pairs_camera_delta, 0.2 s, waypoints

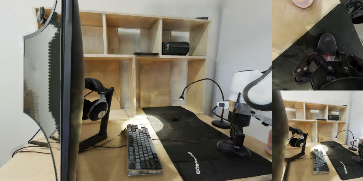R 450 259 552, -1 99 17, -51 14 -85, 63. Camera 375, 0 -99 -16

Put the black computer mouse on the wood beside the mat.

position x=+12 y=-32 z=+3 rotation rx=-0.5 ry=+3.2 rz=+0.2 grip=-40
